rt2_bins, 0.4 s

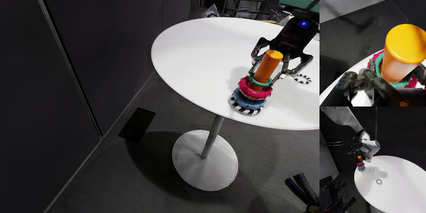R 520 93 118, -17 68 -71, 97 23 -1, 63. Camera 284 527 414, 62 -29 -73, -42 -91 1

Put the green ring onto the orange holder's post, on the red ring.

0 128 128 128 128 128 127 1
